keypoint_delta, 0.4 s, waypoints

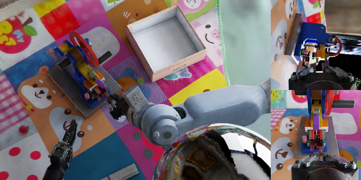R -80 1046 414, -48 71 51, 74 1 67, 10. L -171 989 303, 30 4 95, -7 -100 6, 17. Camera 1113, 0 92 39, 100 0 0

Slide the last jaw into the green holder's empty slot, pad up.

R496501504508501506493501493 L500500500500504500500495501
